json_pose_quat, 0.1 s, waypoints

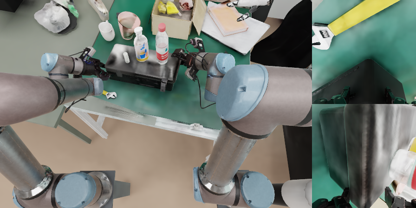R 615 -78 135, 58 53 -62, 19 65 74, 63. L 578 282 89, 35 -60 -72, 86 52 -1, 63. Camera 8 17 911, 41 2 -91, 0 -100 -2
{"right": {"position": [0.615, -0.078, 0.135], "rotation": [0.245, 0.211, 0.874, 0.362], "gripper": 0.063}, "left": {"position": [0.578, 0.282, 0.089], "rotation": [0.325, 0.455, 0.808, -0.188], "gripper": 0.063}}

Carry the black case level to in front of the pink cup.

{"right": {"position": [0.630, -0.043, 0.135], "rotation": [0.248, 0.212, 0.871, 0.368]}, "left": {"position": [0.593, 0.307, 0.094], "rotation": [0.329, 0.463, 0.801, -0.188], "gripper": 0.032}}
